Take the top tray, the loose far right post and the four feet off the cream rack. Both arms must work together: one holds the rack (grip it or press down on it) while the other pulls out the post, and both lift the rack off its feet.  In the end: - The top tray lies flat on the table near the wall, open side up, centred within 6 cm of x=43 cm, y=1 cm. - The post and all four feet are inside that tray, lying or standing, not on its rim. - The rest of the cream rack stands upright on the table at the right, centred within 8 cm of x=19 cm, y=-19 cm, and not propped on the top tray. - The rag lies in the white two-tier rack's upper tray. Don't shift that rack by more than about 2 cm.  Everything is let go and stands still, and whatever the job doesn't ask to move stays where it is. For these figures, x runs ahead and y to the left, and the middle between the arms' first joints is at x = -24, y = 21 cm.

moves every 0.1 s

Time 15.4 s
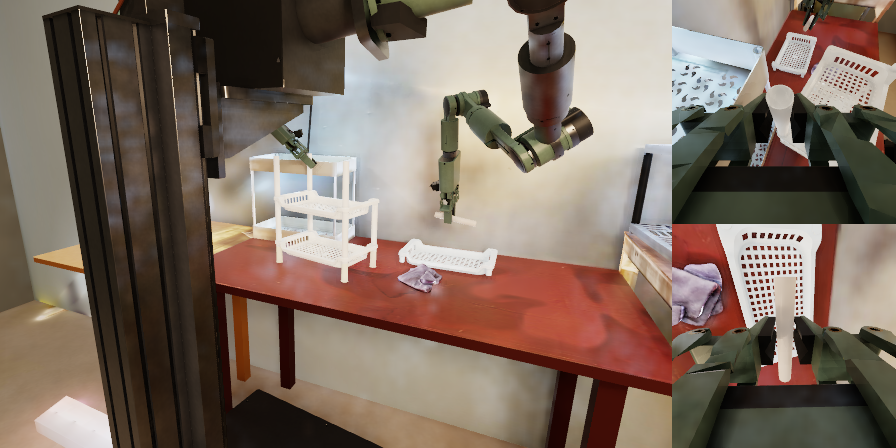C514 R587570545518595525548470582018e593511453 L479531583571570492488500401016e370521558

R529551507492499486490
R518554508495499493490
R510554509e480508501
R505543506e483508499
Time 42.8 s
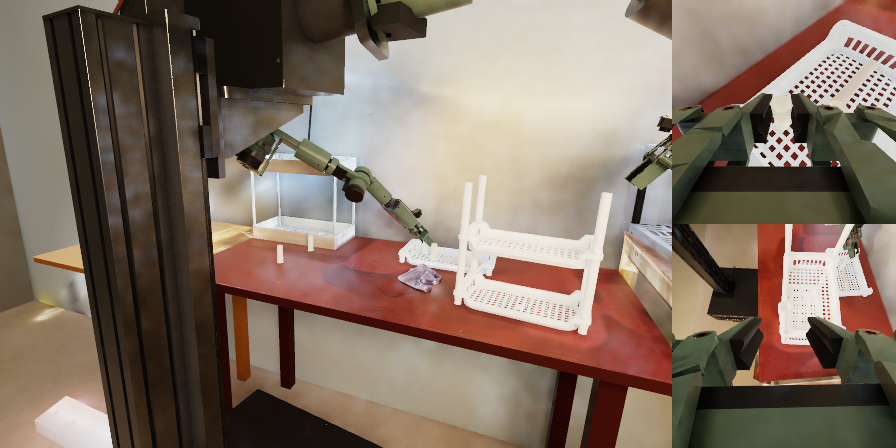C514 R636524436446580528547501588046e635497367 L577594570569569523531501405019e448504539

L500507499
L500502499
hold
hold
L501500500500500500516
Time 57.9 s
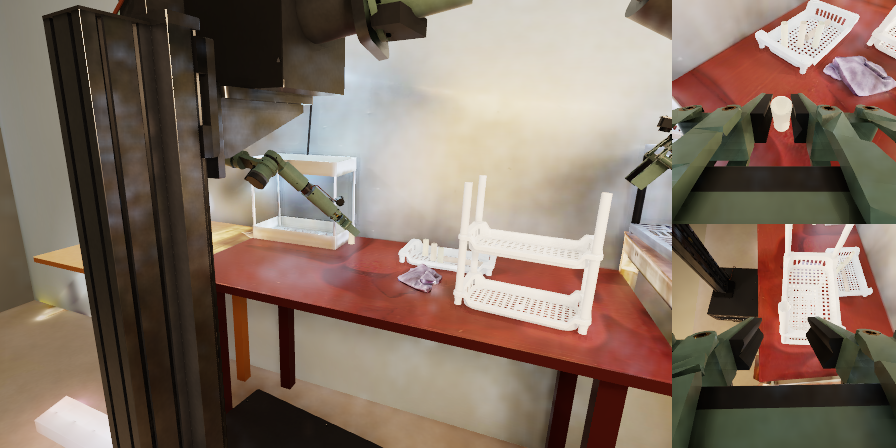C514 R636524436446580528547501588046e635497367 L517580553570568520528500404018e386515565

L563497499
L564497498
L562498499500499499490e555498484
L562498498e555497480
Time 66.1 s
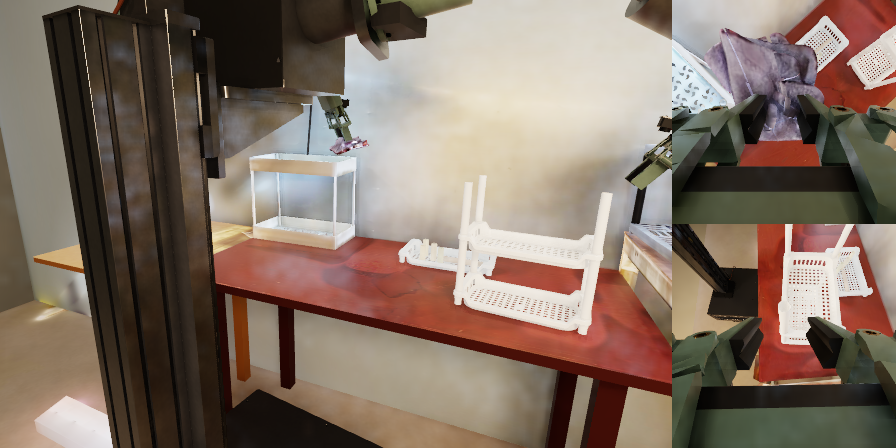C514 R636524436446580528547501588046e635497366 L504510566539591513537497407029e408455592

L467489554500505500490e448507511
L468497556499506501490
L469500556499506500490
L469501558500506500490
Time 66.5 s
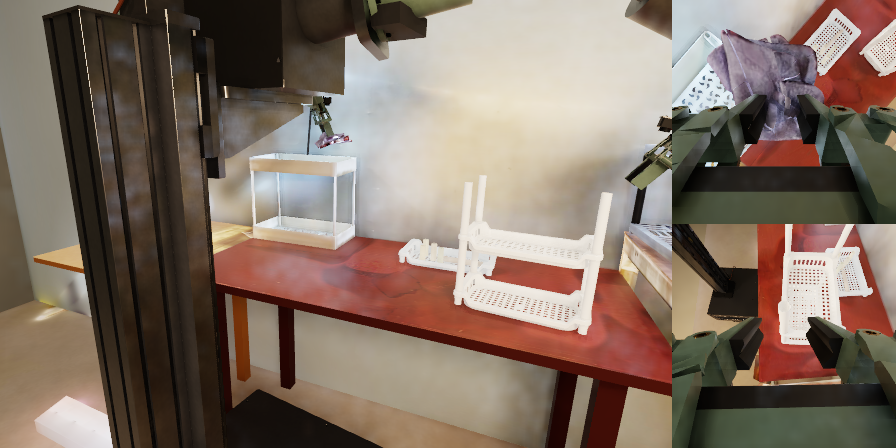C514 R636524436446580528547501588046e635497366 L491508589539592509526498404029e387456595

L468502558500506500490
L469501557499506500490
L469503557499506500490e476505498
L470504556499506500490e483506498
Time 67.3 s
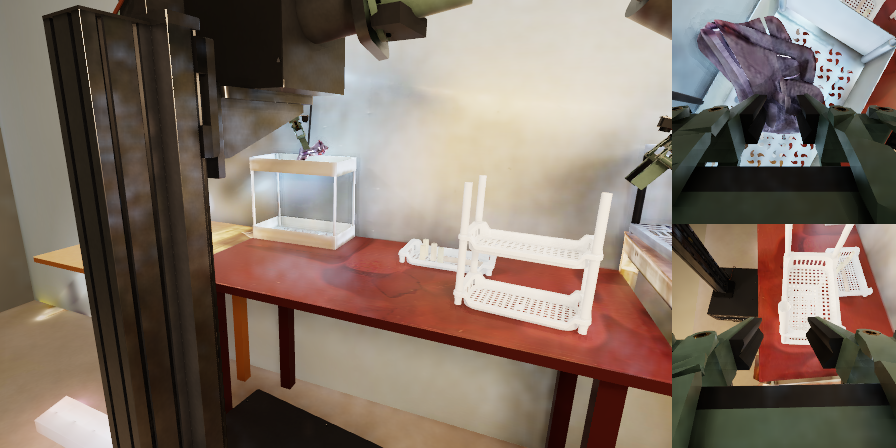C514 R636524436446580528547501588046e635497366 L471523625540592501511497401029e370462593

L500526494
L500516488
L500513487
L500512488
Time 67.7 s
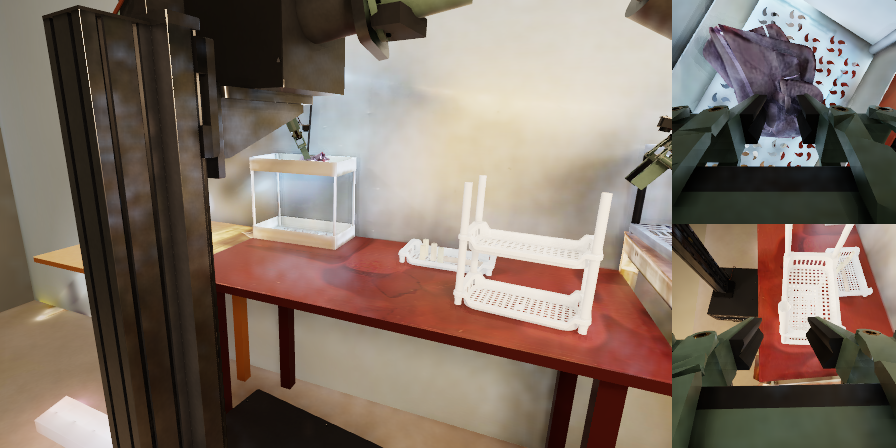C514 R636524436446580528547501588046e635497366 L472530621540592501511496401029e368466592

L500506494
L499502499e499506499
Le500505499
hold
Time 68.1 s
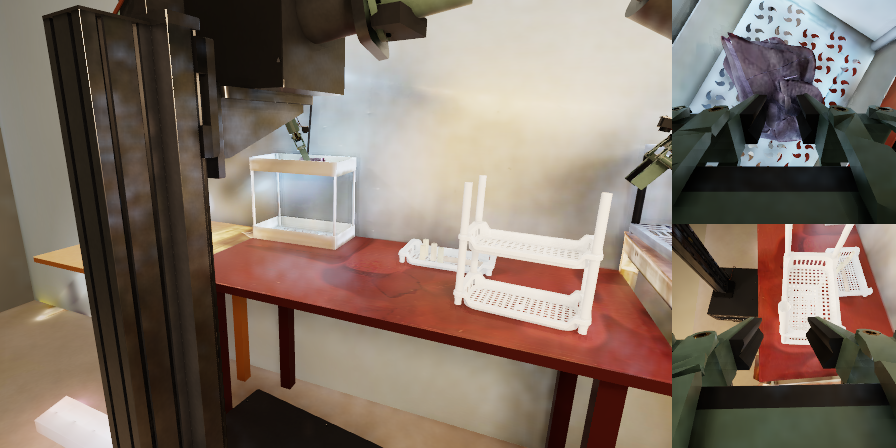C514 R636524436446580528547501588046e635497366 L472531620540592501511497401029e367468592

hold
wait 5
L500500500500500500526
L500500500500500500526
L501500500500500500524
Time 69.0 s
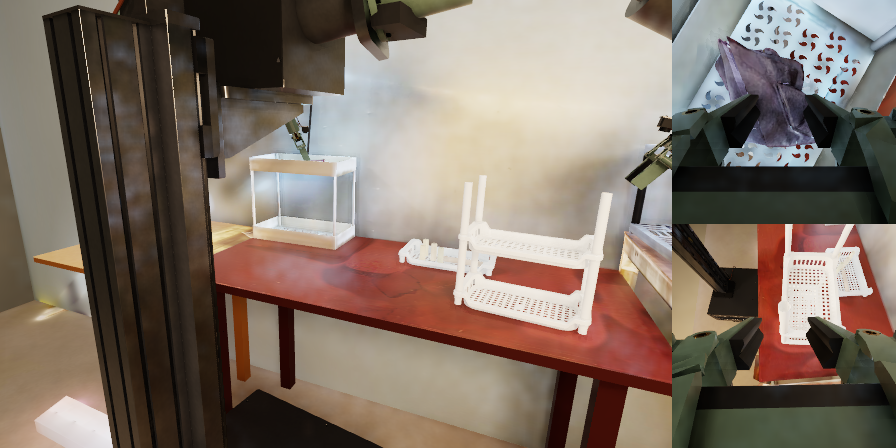C514 R636524436446580528547501588046e635497366 L472531620540592501511497401050e367468592

L500500500500500500508
hold
hold
hold
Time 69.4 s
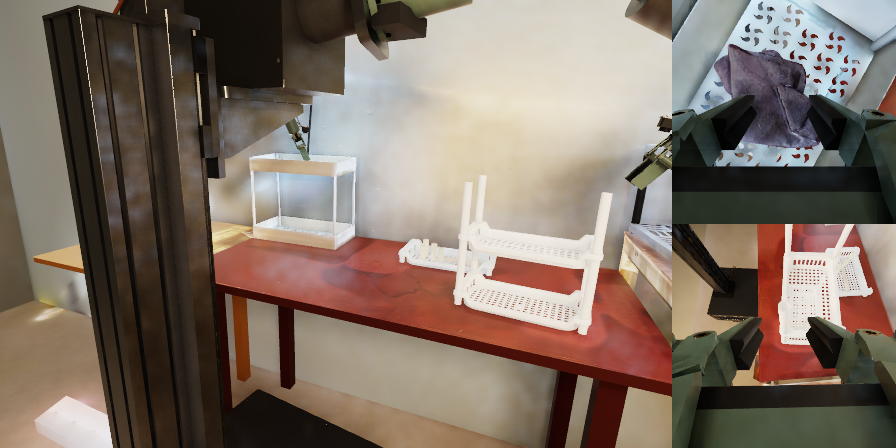C514 R636524436446580528547501588046e635497366 L472531620540592501511497401053e368467592

L500489500
L500478500
L499462497
L496449493
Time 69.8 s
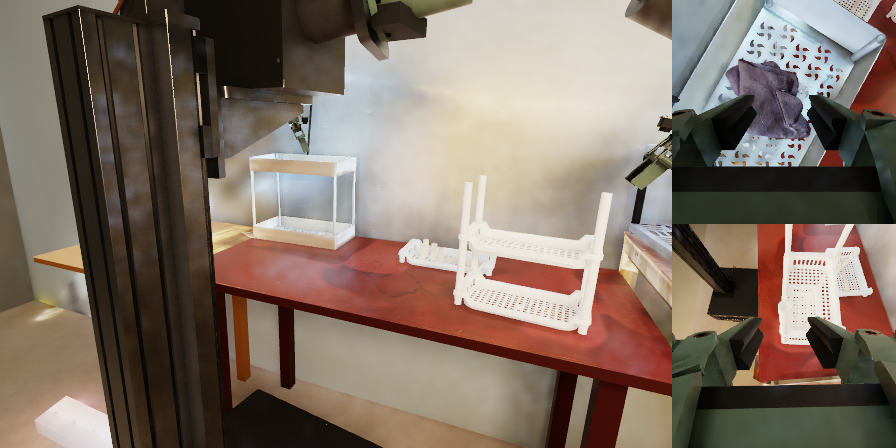C514 R636524436446580528547501588046e635497366 L471520619540592501511496401053e368463593

L489451481
L482457470
L483471475
L487482483e490498498
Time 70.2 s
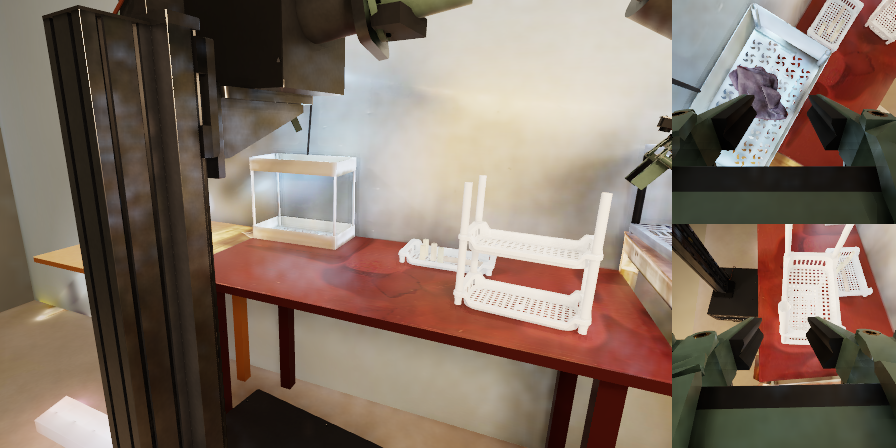C514 R636524436446580528547501588046e635497366 L465503609540592501511497401053e363457593

L494491491e496502499
L499498498
hold
hold
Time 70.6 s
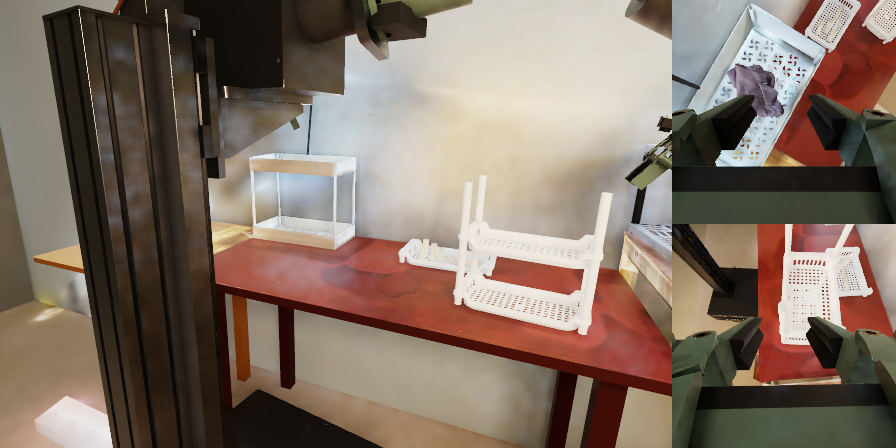C514 R636524436446580528547501588046e635497366 L464502607540591501511497401053e362457593

hold
hold
hold
hold
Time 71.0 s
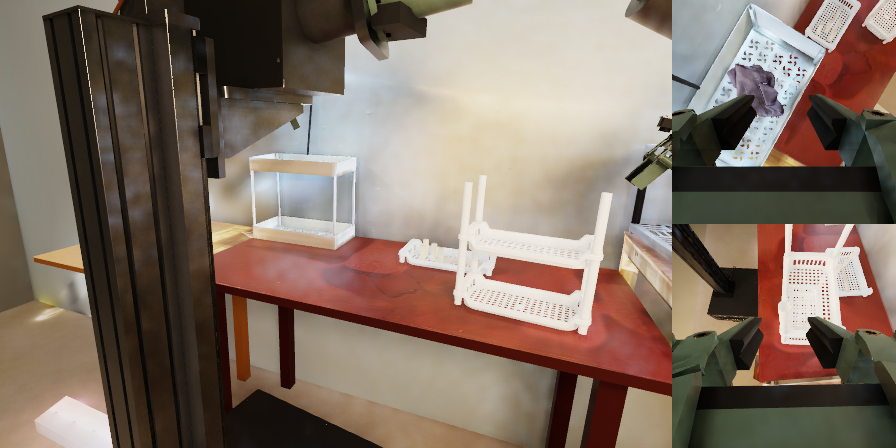C514 R636524436446580528547501588046e635497366 L464502607540591501511497401053e362457593

hold
hold
hold
hold
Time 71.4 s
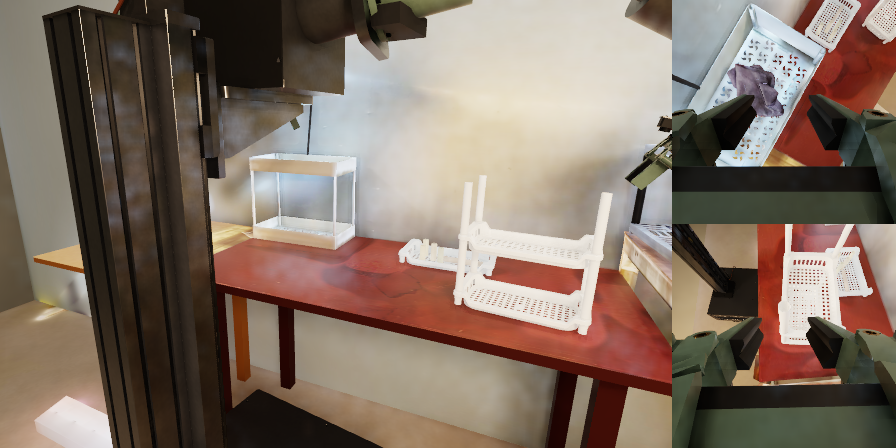C514 R636524436446580528547501588046e635497366 L464502607540591501511497401053e362457593

hold
hold
hold
hold
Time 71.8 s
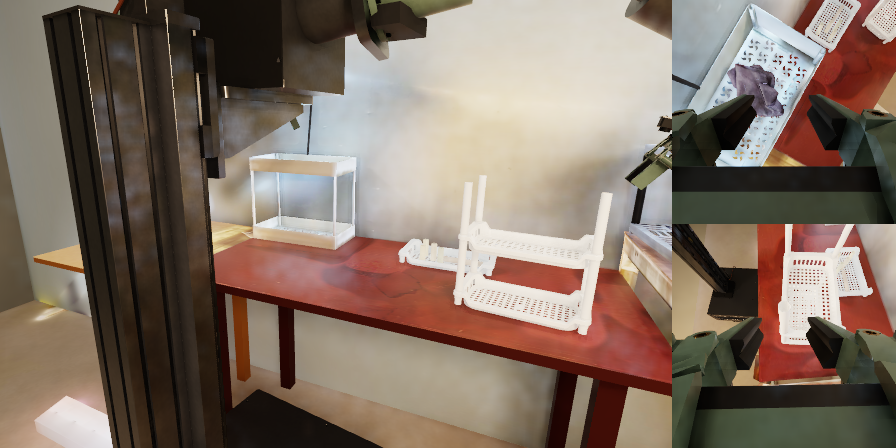C514 R636524436446580528547501588046e635497366 L464502607540591501511497401053e362457593

done
